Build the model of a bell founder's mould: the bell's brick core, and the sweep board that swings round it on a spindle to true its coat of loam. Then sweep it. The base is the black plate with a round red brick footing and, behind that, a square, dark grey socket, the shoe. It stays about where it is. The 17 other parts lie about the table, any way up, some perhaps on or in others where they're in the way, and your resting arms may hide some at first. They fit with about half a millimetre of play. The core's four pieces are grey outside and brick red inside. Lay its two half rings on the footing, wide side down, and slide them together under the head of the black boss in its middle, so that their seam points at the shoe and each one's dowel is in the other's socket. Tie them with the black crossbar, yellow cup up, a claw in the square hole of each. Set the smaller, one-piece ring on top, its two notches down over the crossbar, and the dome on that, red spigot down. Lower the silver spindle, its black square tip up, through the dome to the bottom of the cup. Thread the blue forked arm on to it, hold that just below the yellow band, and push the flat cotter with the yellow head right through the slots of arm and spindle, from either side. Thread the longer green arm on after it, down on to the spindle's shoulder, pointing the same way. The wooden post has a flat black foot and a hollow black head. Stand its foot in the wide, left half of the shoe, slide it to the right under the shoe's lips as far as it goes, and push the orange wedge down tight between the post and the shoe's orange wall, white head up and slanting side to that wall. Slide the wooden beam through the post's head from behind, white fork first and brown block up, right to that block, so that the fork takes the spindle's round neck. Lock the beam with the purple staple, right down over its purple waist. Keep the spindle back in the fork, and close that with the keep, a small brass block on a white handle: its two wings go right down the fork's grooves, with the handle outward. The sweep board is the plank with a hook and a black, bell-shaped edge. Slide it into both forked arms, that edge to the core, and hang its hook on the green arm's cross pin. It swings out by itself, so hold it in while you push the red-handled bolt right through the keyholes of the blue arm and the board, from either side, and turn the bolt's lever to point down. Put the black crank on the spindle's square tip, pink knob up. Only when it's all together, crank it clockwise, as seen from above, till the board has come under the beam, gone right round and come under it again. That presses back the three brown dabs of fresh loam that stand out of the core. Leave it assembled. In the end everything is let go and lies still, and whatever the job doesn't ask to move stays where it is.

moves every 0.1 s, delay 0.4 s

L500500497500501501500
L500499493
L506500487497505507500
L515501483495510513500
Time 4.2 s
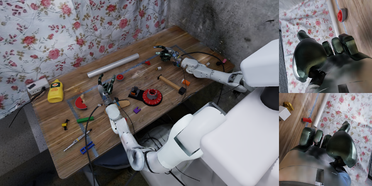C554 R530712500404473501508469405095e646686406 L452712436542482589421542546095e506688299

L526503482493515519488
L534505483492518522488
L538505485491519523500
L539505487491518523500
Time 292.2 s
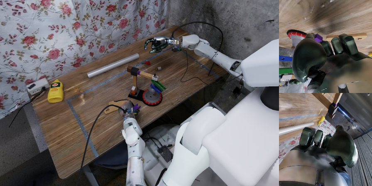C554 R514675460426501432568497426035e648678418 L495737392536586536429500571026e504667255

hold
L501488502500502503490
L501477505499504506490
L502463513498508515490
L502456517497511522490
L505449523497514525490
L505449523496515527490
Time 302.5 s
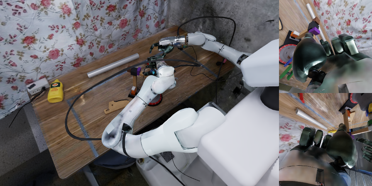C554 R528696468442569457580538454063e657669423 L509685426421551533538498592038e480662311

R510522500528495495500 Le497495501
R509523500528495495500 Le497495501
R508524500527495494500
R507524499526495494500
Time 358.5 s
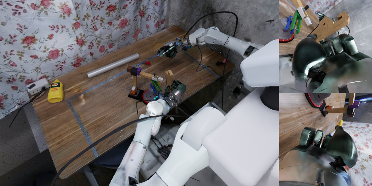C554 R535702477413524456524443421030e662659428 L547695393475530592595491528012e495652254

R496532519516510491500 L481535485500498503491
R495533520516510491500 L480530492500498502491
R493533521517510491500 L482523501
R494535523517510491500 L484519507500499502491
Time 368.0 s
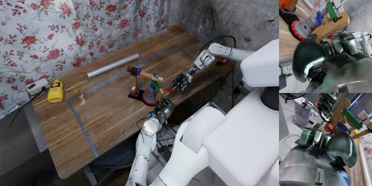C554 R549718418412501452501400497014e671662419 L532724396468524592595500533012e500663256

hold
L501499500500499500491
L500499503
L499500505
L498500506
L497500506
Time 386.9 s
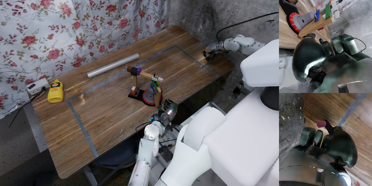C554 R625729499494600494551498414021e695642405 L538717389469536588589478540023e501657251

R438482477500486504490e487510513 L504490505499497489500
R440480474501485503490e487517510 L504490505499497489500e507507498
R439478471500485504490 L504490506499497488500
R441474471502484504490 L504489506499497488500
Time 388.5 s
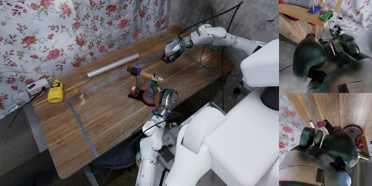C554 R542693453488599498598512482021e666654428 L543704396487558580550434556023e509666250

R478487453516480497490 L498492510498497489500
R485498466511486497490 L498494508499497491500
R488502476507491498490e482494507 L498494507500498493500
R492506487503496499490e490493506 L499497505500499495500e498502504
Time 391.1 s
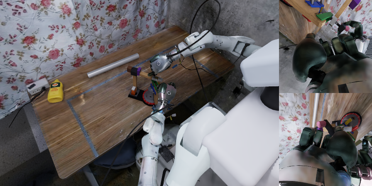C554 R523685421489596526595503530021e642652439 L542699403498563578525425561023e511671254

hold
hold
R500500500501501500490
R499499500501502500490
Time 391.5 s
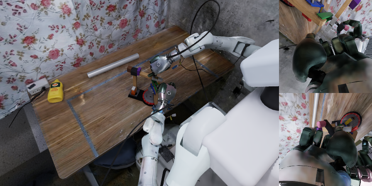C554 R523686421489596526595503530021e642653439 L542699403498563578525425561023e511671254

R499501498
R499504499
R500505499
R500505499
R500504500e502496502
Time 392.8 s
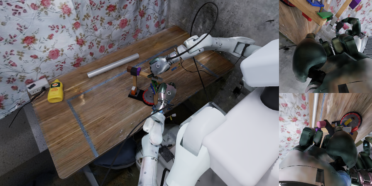C554 R522688421490596527596503529021e642653438 L542699403498563578525425561023e511671254

hold
R499498500
hold
hold
R500492498
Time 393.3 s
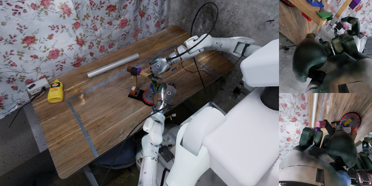C554 R523689421490596527596502529032e642653439 L542699403498563578525425561023e511671254

R501484496
R501472493
R502466491
R500474494 L500496496500500499500
R499485499e501485506 L500491492499499498500
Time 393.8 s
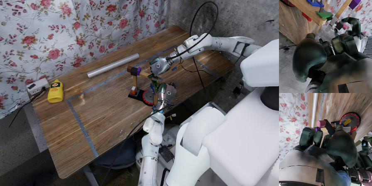C554 R523687420491596526596501529032e641652439 L542699403498563578525425561023e511671253

R500492500e503484506 L494486486500499494500
R501492500499500500500 L488483483500498489500
R500492500 L471486482499497482500
R499491504498500500500 L460487482499496477500
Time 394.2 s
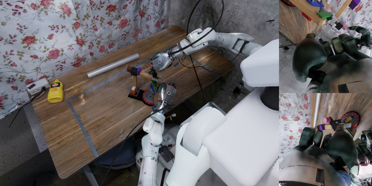C554 R524677418490596526596502529032e639648441 L542698402499563577524425562023e511669252

R498490506498500499500 L449494486499496475500
R498490508497499499500e500482506 L447497489498496474500
R496490510496499499508e501480506 L445500493498495473500
R497491513496499498508 L446500494499495473500
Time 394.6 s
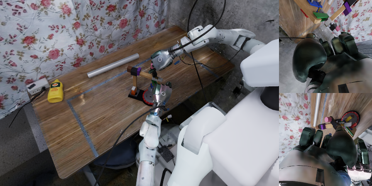C554 R524674418491597524596502529032e639642443 L531690395516561578497421562023e509663248

R496493513495499497505 L448502496499495473500
R495493515495499497500 L448501498499495474500
R495494514495499498500 L450502498499496473500e488502512
R495495514495499498500 L451503498499496473500e487502513
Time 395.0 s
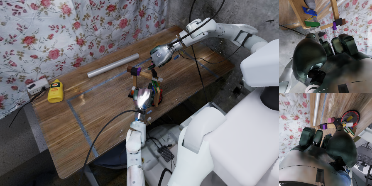C554 R523670421493598518595501531039e639637445 L511688392535551579461431562023e506661248

R495497513495498498500 L452504499499496473500
R495498513495498498500 L454503499499496473500
R496500512495499498500 L454503499499496473500
R496501510496500498500 L455503498499496473500
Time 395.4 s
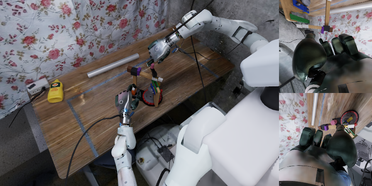C554 R521668425496599511594500533039e637635446 L493688391546537581436450559023e504662251

R497502508497500498500 L456503498499497473500
R497503507497499499500e497494501 L457502498499497473500
R498504506 L457502498499497473500
R499506506498500499500 L457502499499497473500
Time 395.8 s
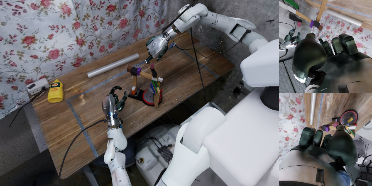C554 R519668430498600504594500535039e634633446 L471688390552513584417486554023e500662255

R500506503 L463502499499497476500
R500504502 L468500499499497479500
R500503500 L475499500499498484500
R500504500 L482500500499499488500
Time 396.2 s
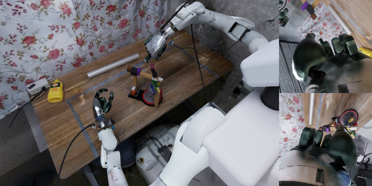C554 R519670432499600501593500536040e633632447 L452689388549492587415520549023e497660257

R500503500 L489500500499500493500
R500502500 L493499500499500496500
L496500499
Le503504499
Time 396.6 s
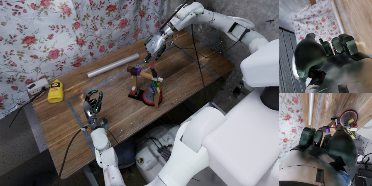C554 R518670432499600501593500536040e633632447 L443689388543483588420538547023e496658257

Le504504499
hold
hold
hold
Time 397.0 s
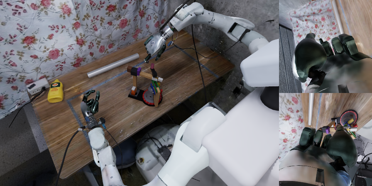C554 R518671432499600501593500536040e633632447 L441688388543482589422541546023e495657257

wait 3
R501509500
R501515500
R503517499
R503513499
R502510500
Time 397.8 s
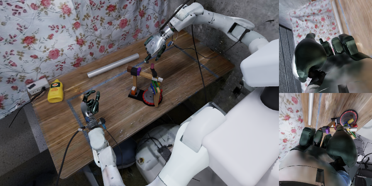C554 R518673432499600501593500536040e633633446 L441689388543482589422541546023e496658257

R502508500
R502508500
R502507500
R502506499
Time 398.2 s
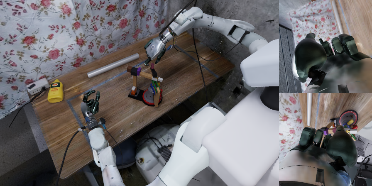C554 R519677432499600501593500536040e634635446 L441689388543482589422541546023e496658257

R502507500
R502505500
R502502500
hold
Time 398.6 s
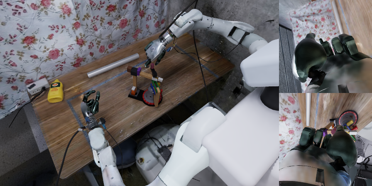C554 R519680432499600501593500536040e635637445 L441689388543482589422541546023e496658257

R501499500500499499460
R500499500500499499460
R499499502500500500486
R500499501500500500486
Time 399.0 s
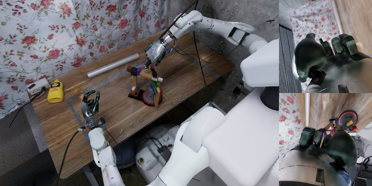C554 R519681432499600501593500536040e635637445 L441689388543482589422541546023e496658257

R500500501500500500486
hold
hold
hold
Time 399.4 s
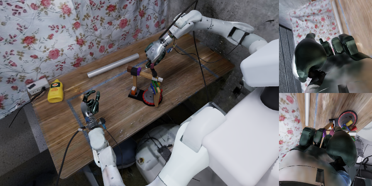C554 R519681432500600501593500537017e635637445 L441689388543482589422541546023e496658257

hold
R502499501
R505499501
R509500501
R512500499
R515500496
R516500494
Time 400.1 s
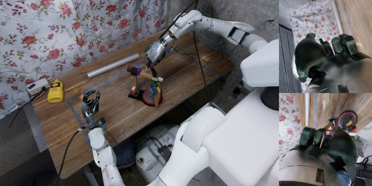C554 R520681433500600501593500536017e636637445 L441689388543482589422541546023e496658257

R516501491
R515501490
R514500486
R512500484
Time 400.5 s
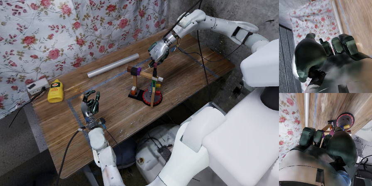C554 R527681432500600501593499536017e642636445 L441689388543482589422541546023e496658257

R509500482
R508500482
R505500480
R503501479
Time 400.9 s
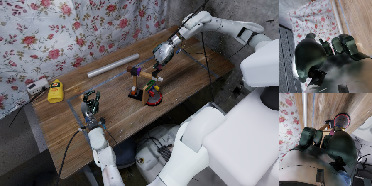C554 R532681428500600501593500536017e647636444 L441689388543482589422541546023e496658257

R499501479
R497501480
R493501481
R491501481
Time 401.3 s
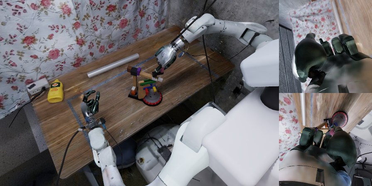C554 R533681422500600501593500536017e649636443 L441689388543482589422541546023e496658257

R489501483
R488501485
R486501488
R485501491e480510500
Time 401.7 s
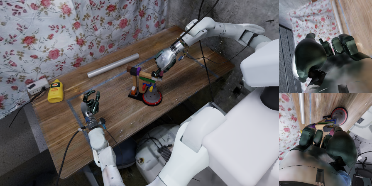C554 R531681415500600501593500536017e646638443 L441689388543482589422541546023e496658257

R483502495e480509500
R482502498
R483502501
R484502503
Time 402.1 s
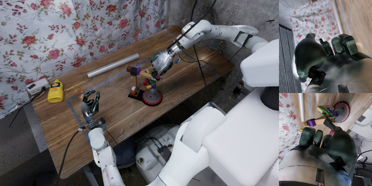C554 R524681411500600501593500537017e638641444 L441689388543482589422541546023e496658257

R485502506
R486502509
R488502511
R489502512
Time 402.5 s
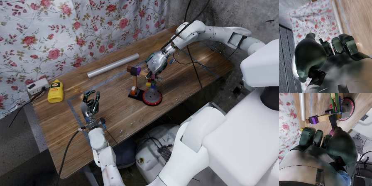C554 R518681411499600501593500536017e632642444 L441689388543482589422541546023e496658257

R492502514
R494502516
R497502517
R499501516
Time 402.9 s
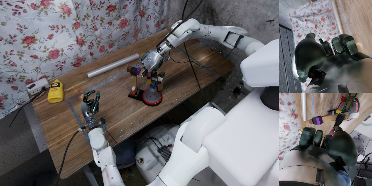C554 R513681417500600501593500537017e628641444 L441689388543482589422541546023e496658257

R502501516
R505501517
R508501516
R510501515
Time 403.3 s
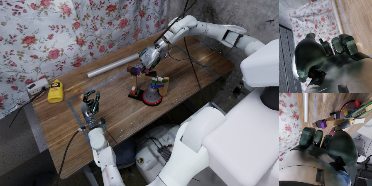C554 R512681423500600501593500537017e627639445 L441689388543482589422541546023e496658257

R512501512
R514500510
R516500507
R517500504
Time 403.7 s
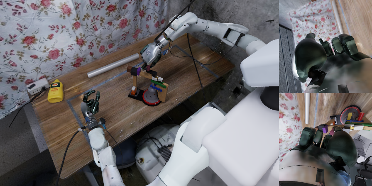C554 R514681429500600501593500537017e630638445 L441689388543482589422541546023e496658257

R517500500
R517500498
R517500494
R516500492
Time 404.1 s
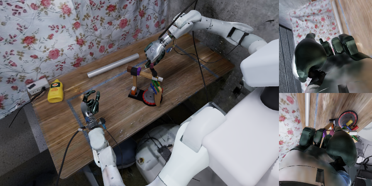C554 R521682433500600501593499536017e636637445 L441689388543482589422541546023e496658257

R515500489
R514500487
R512500484
R510500483
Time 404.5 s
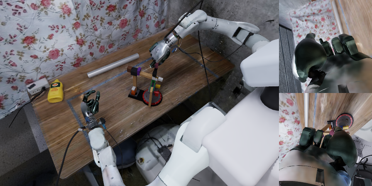C554 R527682432500600501593499536017e642637444 L441689388543482589422541546023e496658257

R507500481
R505500481
R502500479
R500500479
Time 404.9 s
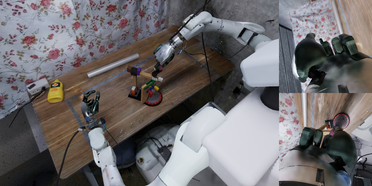C554 R532682427500600501593500536017e647637443 L441689388543482589422541546023e496658257

R500500486
R498501487e496508499
R496501488e494509499
R495501486
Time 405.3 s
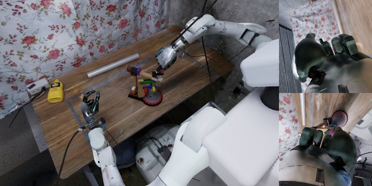C554 R533681421500600501593500536017e649637443 L441689388543482589422541546023e496658257

R498501491
R498501493
R496501493
R495501491
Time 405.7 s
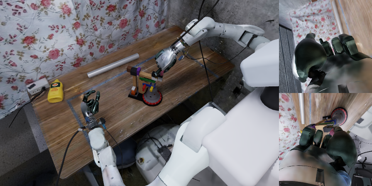C554 R532681416500600501593500536017e647639443 L441689388543482589422541546023e496658257

R497501493
R498501494
R497501494
R498501495
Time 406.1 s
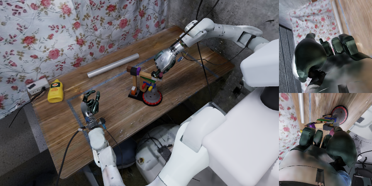C554 R531681415500600501593500536017e645640443 L441689388543482589422541546023e496658257

R500501497
R500501498
R500501498
R501501498
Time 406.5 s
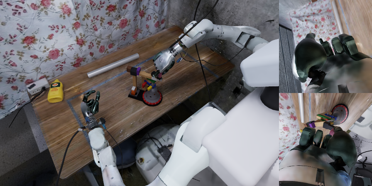C554 R530681413500600501593500536017e644641443 L441689388543482589422541546023e496658257

R501501498
R500501498
hold
hold
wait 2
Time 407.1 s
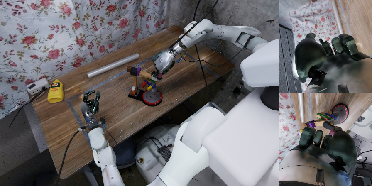C554 R530681413500600501593500537017e644641443 L441689388543482589422541546023e496658257

R501501499500500500531
R501501499500500500531
R500501500500500500522
R500499502
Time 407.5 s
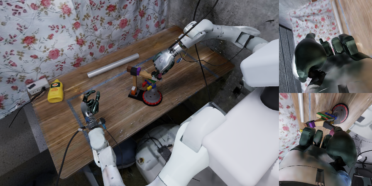C554 R529681413500600501593500537019e644641443 L441689388543482589422541546023e496658257

R500499502
hold
hold
R499484500
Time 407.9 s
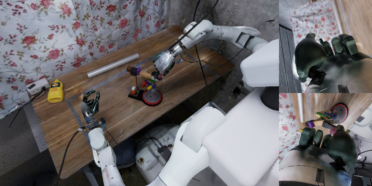C554 R530682412500600501593500537042e644641443 L441689388543482589422541546023e496658257

R499469500
R497460502
R498460502
R498461502
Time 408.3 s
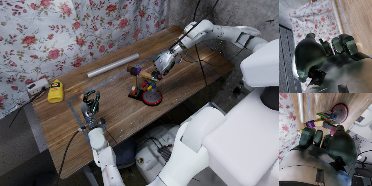C554 R530679412501600500593499537042e643639444 L441689388543482589422541546023e496658257

R498460502
R498475502e497482504
R498490502e501489502
hold
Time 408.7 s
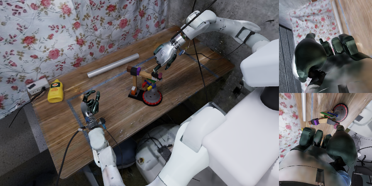C554 R530663412501600500593499537042e641633446 L441689388543482589422541546023e496658257

hold
hold
hold
hold
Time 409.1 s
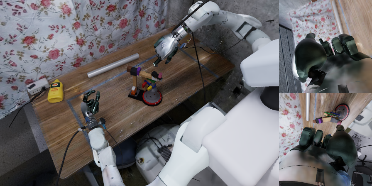C554 R530659413500600501593500537042e640629446 L441689388543482589422541546023e496658257

hold
hold
hold
hold
